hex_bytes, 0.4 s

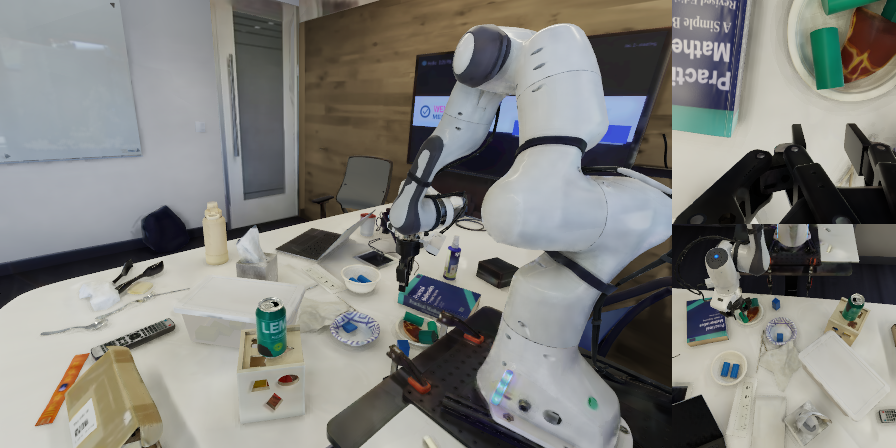R 240 528 921, 2 100 -3, -44 -2 -90, 35. Camera 650, 1 34 94, 100 -4 0

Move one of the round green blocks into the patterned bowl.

90C89D8077FA7FA74699E
